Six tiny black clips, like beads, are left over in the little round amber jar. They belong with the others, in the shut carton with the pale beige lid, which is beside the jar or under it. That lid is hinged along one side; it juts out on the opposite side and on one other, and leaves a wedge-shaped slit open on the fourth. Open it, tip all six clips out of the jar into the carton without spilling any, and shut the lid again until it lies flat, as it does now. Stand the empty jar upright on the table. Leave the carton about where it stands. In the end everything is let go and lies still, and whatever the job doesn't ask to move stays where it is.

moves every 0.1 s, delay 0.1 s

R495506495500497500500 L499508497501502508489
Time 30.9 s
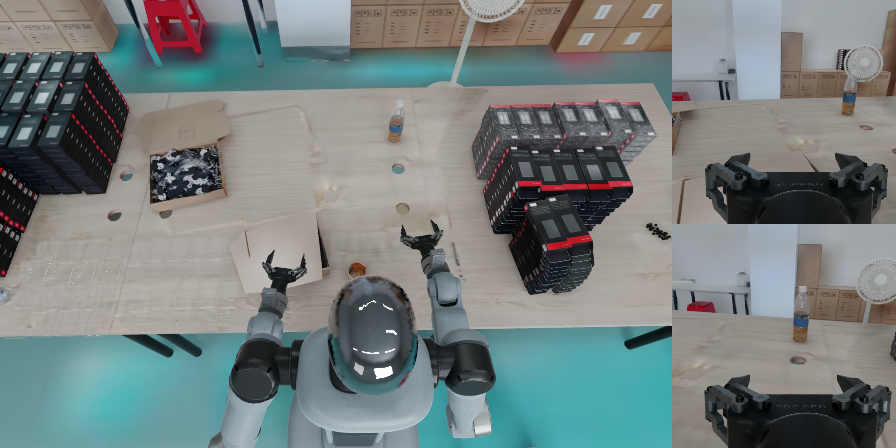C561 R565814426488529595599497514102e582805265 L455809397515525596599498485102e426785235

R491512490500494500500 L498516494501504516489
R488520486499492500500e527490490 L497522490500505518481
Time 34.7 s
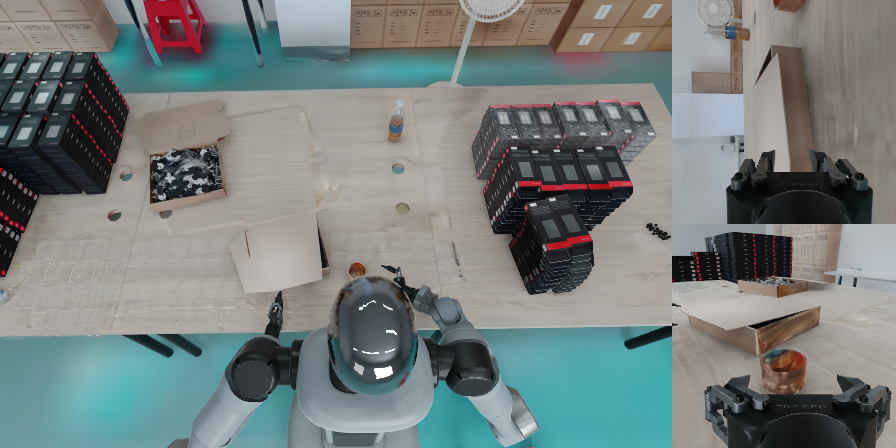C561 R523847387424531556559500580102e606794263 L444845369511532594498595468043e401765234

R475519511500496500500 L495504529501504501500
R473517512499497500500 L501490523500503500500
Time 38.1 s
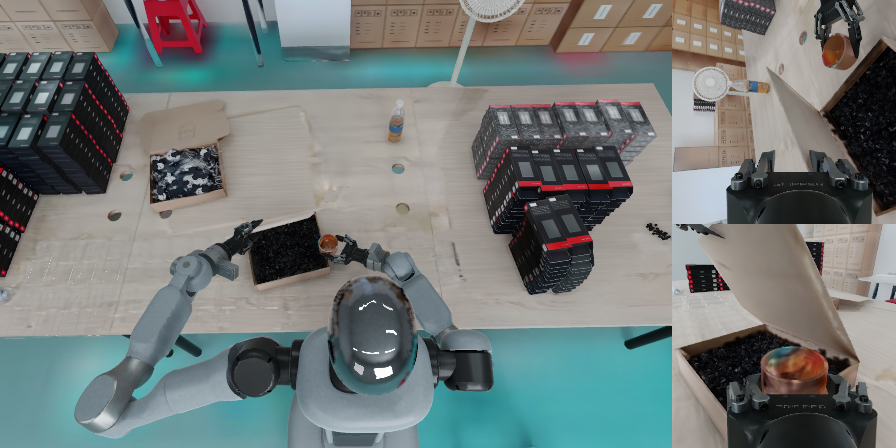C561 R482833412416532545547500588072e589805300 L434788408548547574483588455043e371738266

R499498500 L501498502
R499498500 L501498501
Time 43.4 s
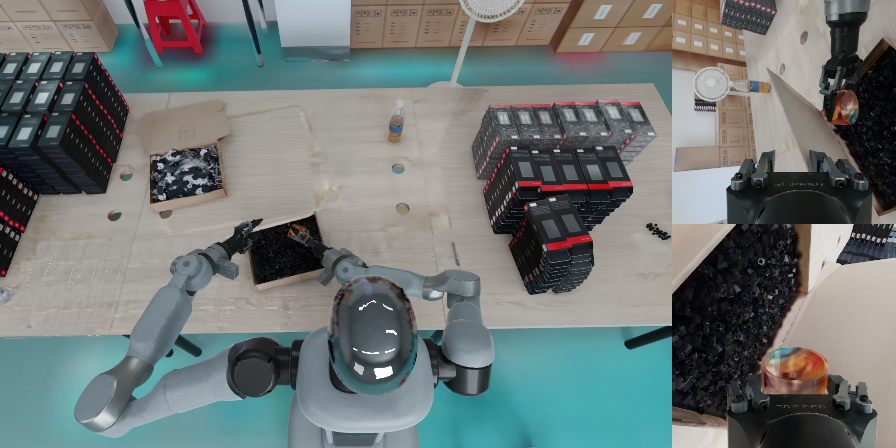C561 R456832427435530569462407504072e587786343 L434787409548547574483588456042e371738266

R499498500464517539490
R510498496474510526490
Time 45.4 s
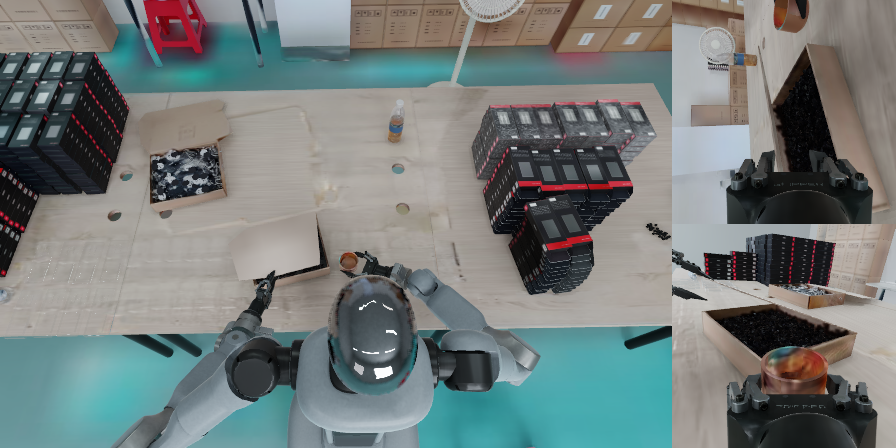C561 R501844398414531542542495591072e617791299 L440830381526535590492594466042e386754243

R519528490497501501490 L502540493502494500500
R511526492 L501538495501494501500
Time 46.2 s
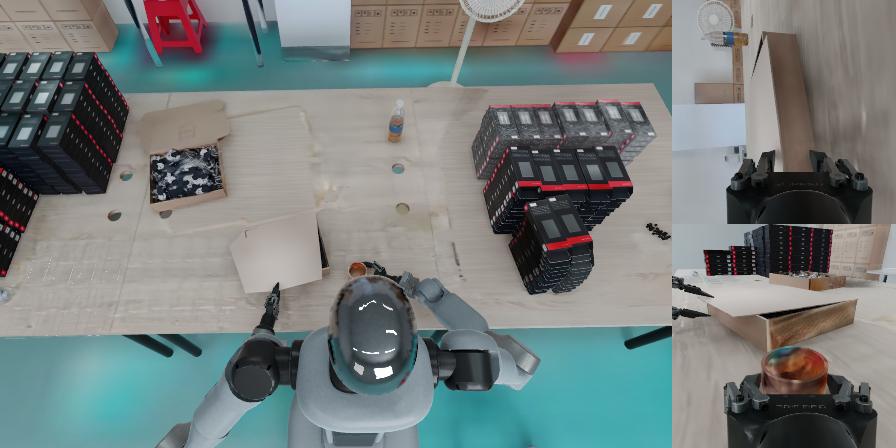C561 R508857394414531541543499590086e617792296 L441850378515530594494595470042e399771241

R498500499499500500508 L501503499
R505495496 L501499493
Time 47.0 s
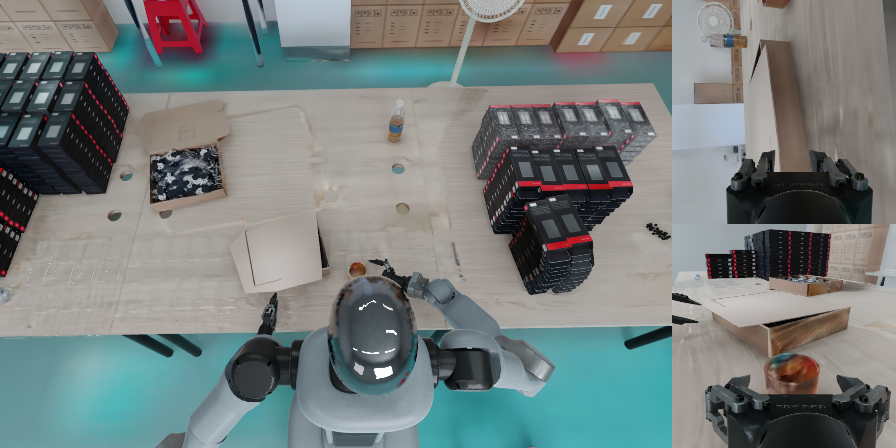C561 R515850391414532541543500590101e623786291 L439848368515531594495595470042e398763235

R510486495 L498492481
R505492496 L498496490
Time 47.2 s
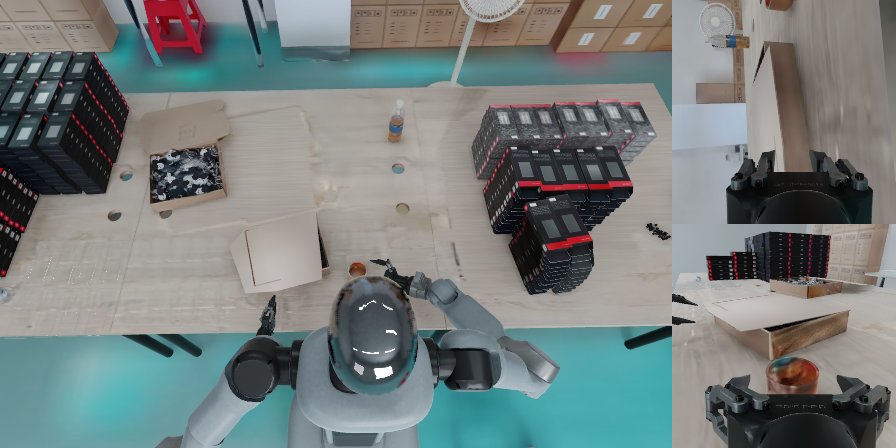C561 R517847390414532541543500590101e625785290 L439846364515530594495595470042e397760234

R506487495 L498487491
R510480494 L498476488
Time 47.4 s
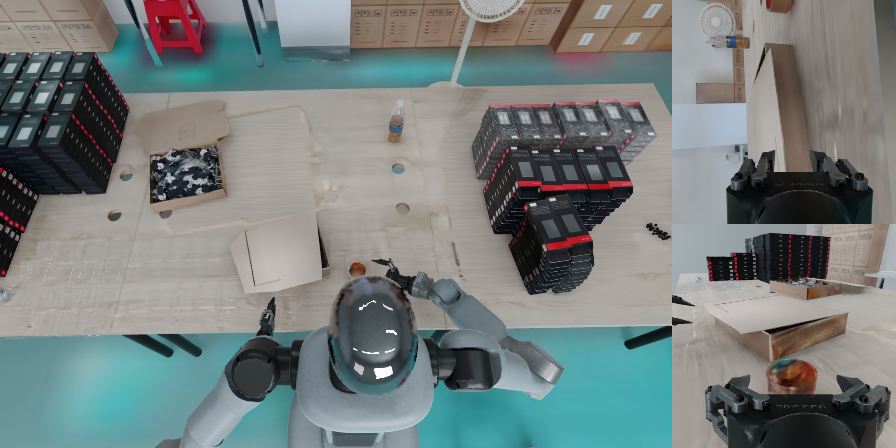C561 R518845389414532541543500590101e627783289 L438845362515531594495595470042e397758232

R508485496 L500482491
R502494497 L501493498
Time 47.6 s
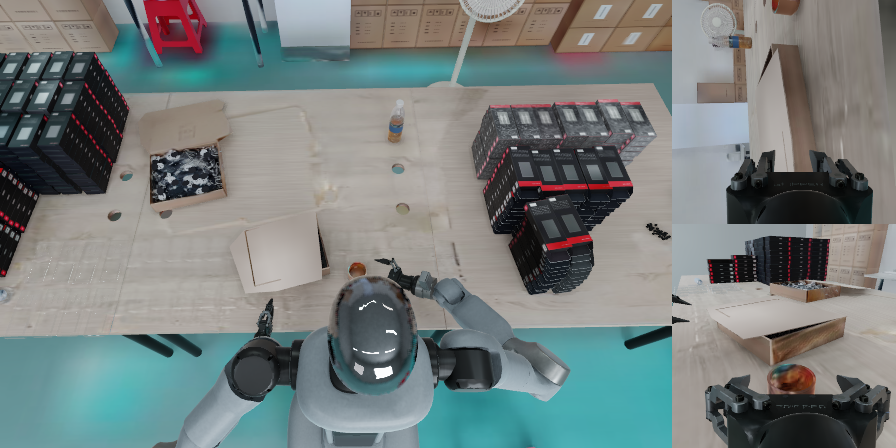C561 R521841388414532541543500590101e629780288 L438841360515531594494595470042e395753231

R498499498
hold
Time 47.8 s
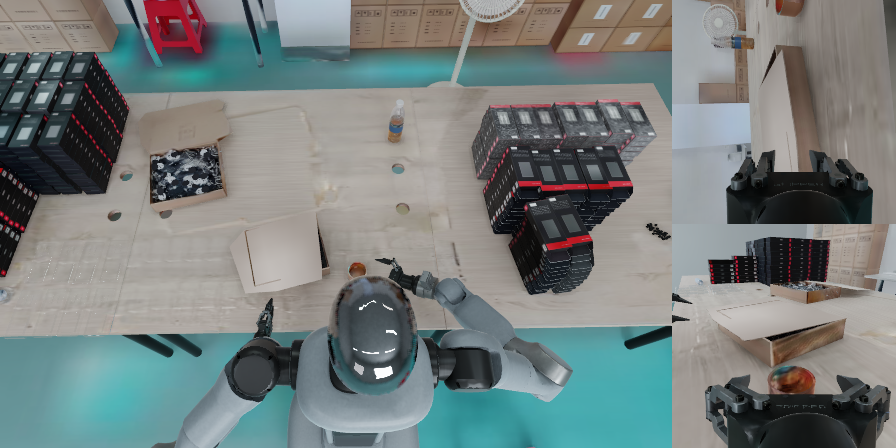C561 R521841388414532541543500590101e630780288 L438840360515530594495595470042e395752231

hold
hold
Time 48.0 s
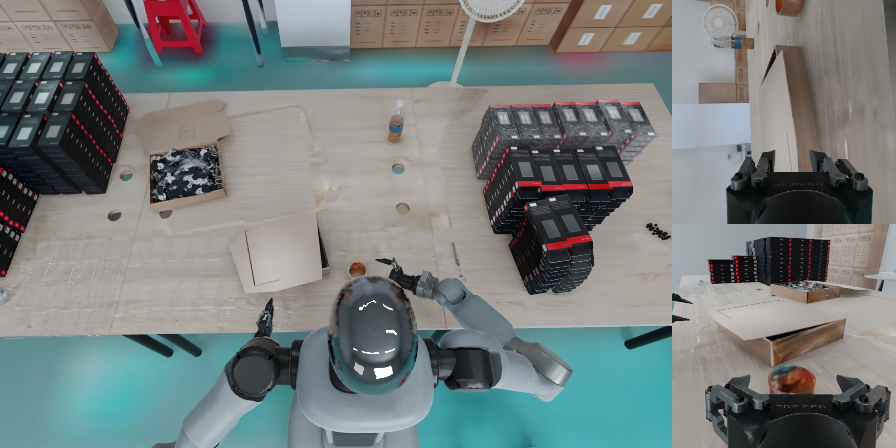C561 R521841388414532541543500590101e630780288 L438840360515530594495595470042e395752231

hold
hold
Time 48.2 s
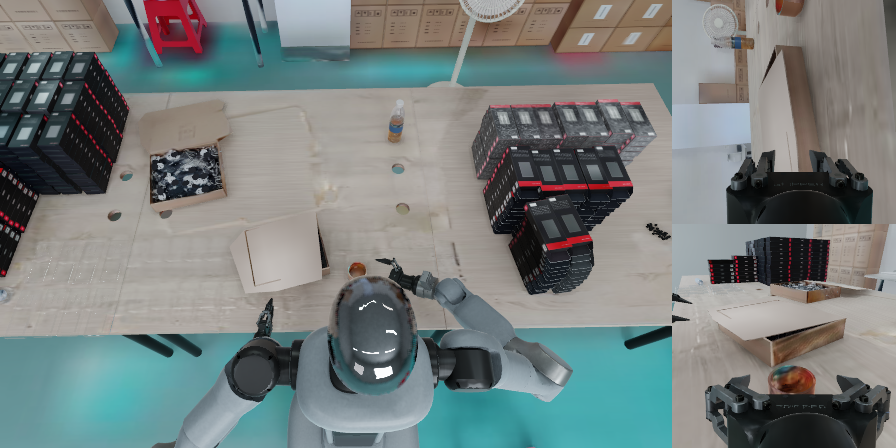C561 R521841388414532541543500590101e630780288 L438840360515530594495595470042e395752231

hold
hold
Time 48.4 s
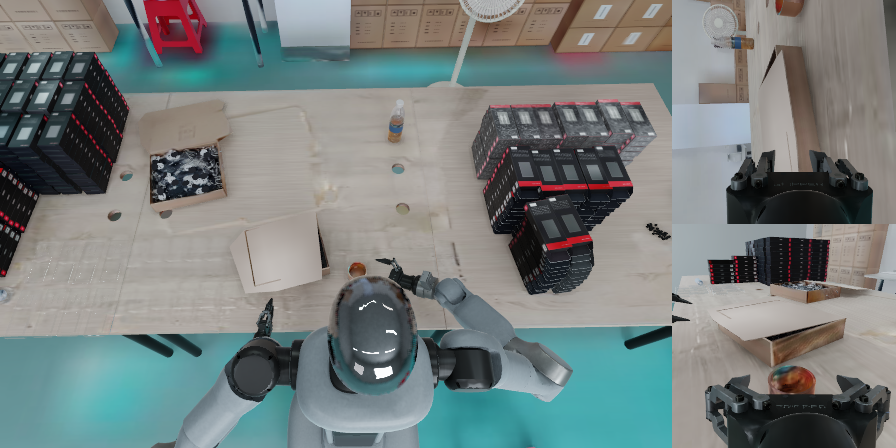C561 R521841388414532541543500590101e630780288 L438840360515530594494595470042e395752231

hold
hold
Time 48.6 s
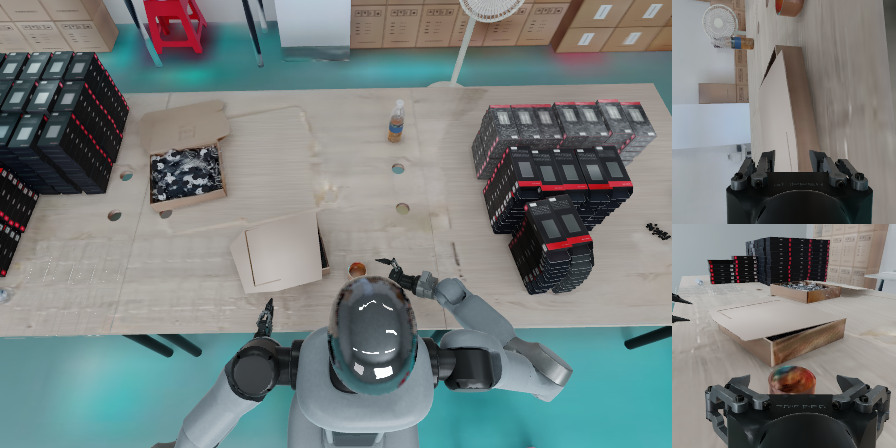C561 R521841388414532541543500590101e630780288 L438840360515531594494595470042e395752231

hold
hold
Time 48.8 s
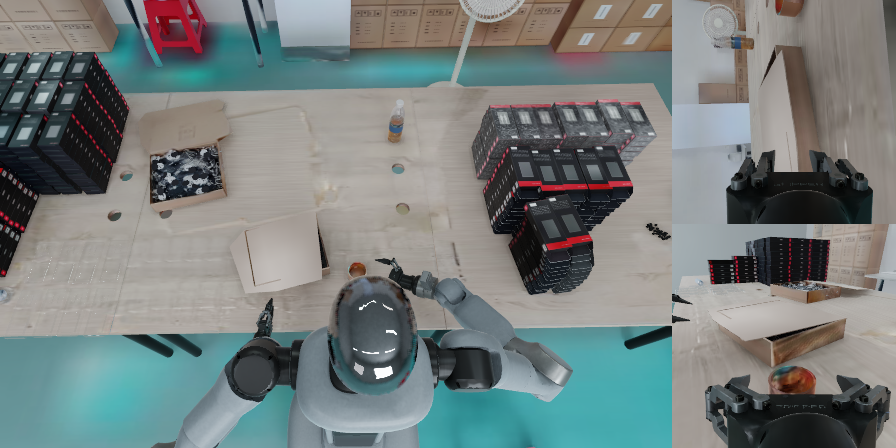C561 R521841388414532541543500590101e630780288 L438840360515531594494595470042e395752231

hold
hold
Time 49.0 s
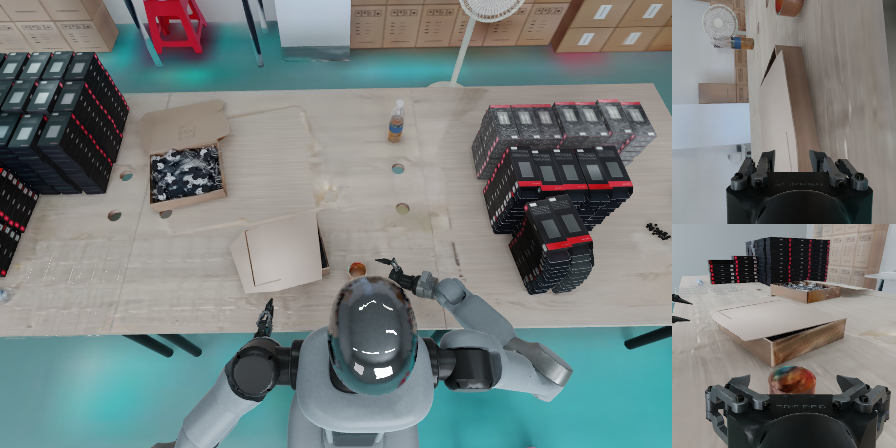C561 R521841388414532541543500590101e630780288 L438840360515531594494595470042e395752231

done
